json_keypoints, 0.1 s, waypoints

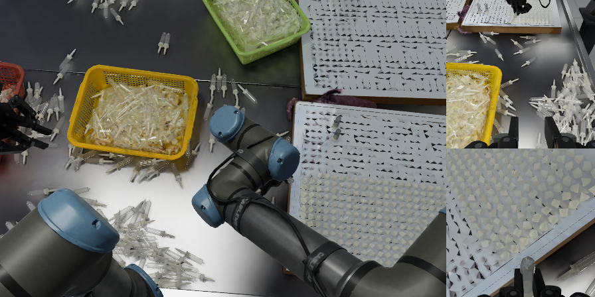R 447 -125 132, -1 -50 -87, -78 55 -30, 12. L 420 422 319, 0 -72 -69, -100 0 1, 29. Camera -24 -5 1273, 43 3 -90, 8 -100 0
{"right": {"points": [448.7, -65.5, 236.3, 459.9, -134.0, 137.1, 434.7, -116.2, 127.3]}, "left": {"points": [420.2, 508.7, 402.3, 395.4, 422.3, 319.0, 444.7, 422.4, 318.7]}}

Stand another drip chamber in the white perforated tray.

{"right": {"points": [499.5, -93.1, 220.6, 501.2, -176.2, 133.4, 483.1, -169.1, 128.6]}, "left": {"points": [420.5, 507.8, 403.0, 395.3, 422.3, 318.9, 445.3, 422.4, 318.7]}}
